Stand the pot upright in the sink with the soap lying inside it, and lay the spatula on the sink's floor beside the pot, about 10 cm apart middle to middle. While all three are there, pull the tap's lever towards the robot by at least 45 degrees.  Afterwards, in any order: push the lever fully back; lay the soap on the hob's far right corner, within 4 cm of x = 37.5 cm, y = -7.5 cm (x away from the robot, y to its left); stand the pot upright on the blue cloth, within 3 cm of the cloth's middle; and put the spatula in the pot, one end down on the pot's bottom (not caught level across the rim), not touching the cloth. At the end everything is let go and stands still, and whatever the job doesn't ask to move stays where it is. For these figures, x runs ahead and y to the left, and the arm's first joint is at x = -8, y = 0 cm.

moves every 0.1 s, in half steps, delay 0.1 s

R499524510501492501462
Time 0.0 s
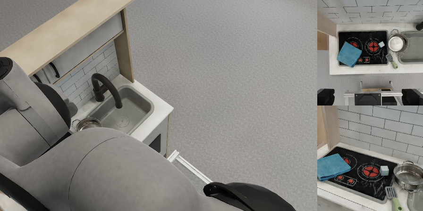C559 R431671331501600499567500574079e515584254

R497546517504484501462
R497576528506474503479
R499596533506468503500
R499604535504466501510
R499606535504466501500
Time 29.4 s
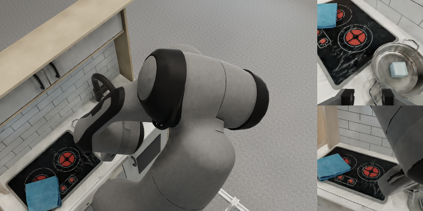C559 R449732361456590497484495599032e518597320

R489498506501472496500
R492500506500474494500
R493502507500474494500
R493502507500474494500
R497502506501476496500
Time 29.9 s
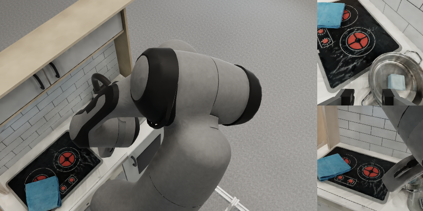C559 R445731363458591493471494595032e516597321

R503502503500482497500
R508504500500486497500
R510504499497490497500
R510504499497492497500
R508504497497492497500
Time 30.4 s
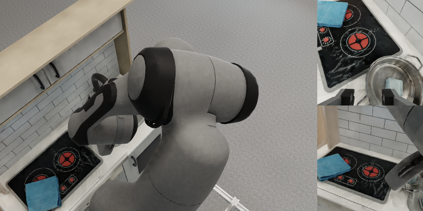C559 R444731364459591491465494594032e515597322

R507502499500494497500
R506502500
hold
hold
hold
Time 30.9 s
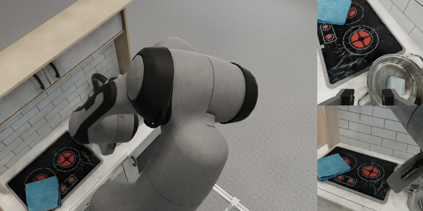C559 R445732363461591489462495592032e514597322

hold
hold
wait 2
R496516499499498501494
R492532497499494501494
R490530499
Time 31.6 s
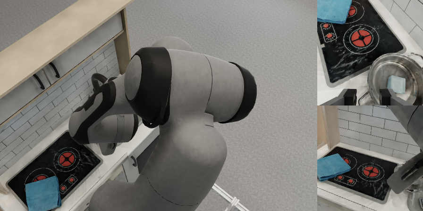C559 R446732363462592489461495592024e513597322

R482532499
R480532500
R479532501503500506500
R479532501503500506500
R482524501503500506500
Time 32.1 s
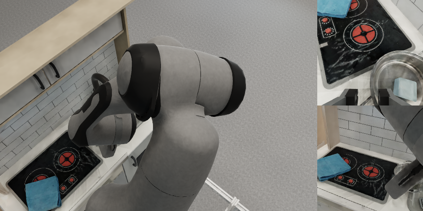C559 R445737362464592486459497591023e510599326

R482522501503500506500
R483522503504502507500
R483524503504502507500
R482524501501502507500
R483520500501502507500
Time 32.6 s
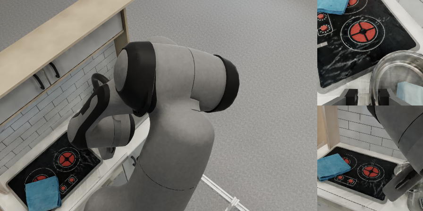C559 R443740362464592486458497591023e509601329

R486514503503502506500
R487510504503502506500
R487506504503502506500
R489506503503502506500
R489506503503502506500
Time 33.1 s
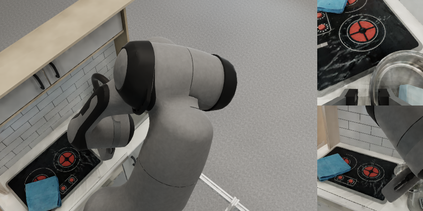C559 R443742362463592486458497591023e508602331

R490506501503502506500
R493504501
R496502501
hold
hold
